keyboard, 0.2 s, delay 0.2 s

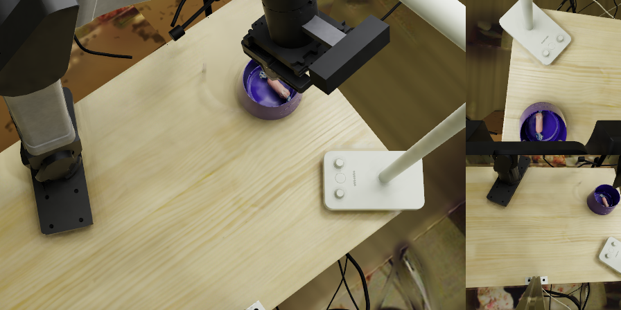R 61 749 288, 22 92 -34, -74 -7 -67, 39. Camera 853, 0 98 22, 100 0 0

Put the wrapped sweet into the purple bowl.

-
